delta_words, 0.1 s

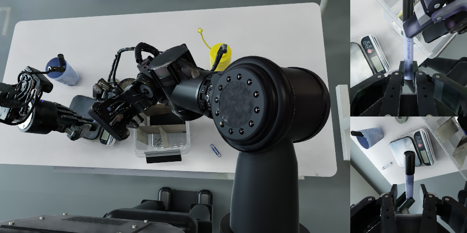R -272 604 182, -65 76 4, 59 54 -61, 43. L -323 615 151, 42 91 6, 71 -29 -64, 15. Camera 851, -16 95 25, 99 16 0

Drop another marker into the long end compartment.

R left 5 down 9 tipaway 0 open 1 L right 0 tipaway 0 close 15
